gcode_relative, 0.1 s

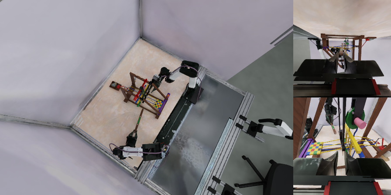R 307 -60 143, 7 100 3, 100 -7 0, 21. L 230 306 114, 18 -68 -71, 97 25 1, 16. Camera 128 300 1298, 15 -24 -96, -84 -54 1

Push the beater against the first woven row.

T1 G91 G1 X0.3 Y0.8 Z-0.2 A0.0 B0.0 C0.0 S20.9
T2 G91 G1 X0.0 Y0.0 Z0.0 A0.0 B0.0 C0.0 S0.0
